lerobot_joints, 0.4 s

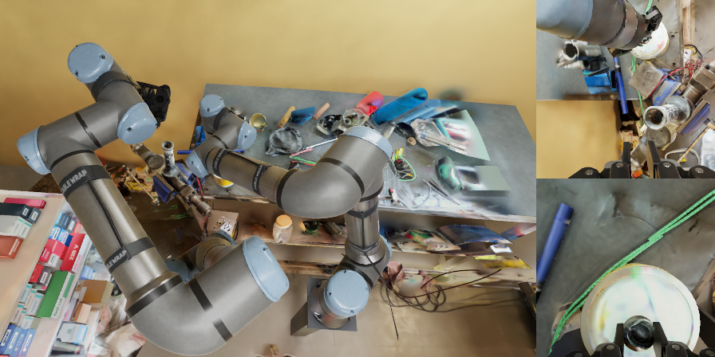R joints -36 -113 -93 -64 90 113, 471 176 125, 0 0 -100, -85 -52 0, 28. L joints -49 -62 -102 -90 75 133, 396 324 432, 37 -2 -93, -93 7 -37, 18. Camera -167 -18 1088, 51 1 -86, 6 -100 2
{"right_j1.pos": -36.0, "right_j2.pos": -112.9, "right_j3.pos": -92.7, "right_j4.pos": -64.1, "right_j5.pos": 90.0, "right_j6.pos": 112.6, "right_grip.pos": 32, "left_j1.pos": -48.9, "left_j2.pos": -62.4, "left_j3.pos": -101.8, "left_j4.pos": -89.9, "left_j5.pos": 74.9, "left_j6.pos": 132.8, "left_grip.pos": 20}

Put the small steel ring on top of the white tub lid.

{"right_j1.pos": -35.9, "right_j2.pos": -113.0, "right_j3.pos": -92.8, "right_j4.pos": -64.1, "right_j5.pos": 90.0, "right_j6.pos": 112.6, "right_grip.pos": 0, "left_j1.pos": -48.9, "left_j2.pos": -62.4, "left_j3.pos": -101.8, "left_j4.pos": -89.9, "left_j5.pos": 74.9, "left_j6.pos": 132.8, "left_grip.pos": 20}
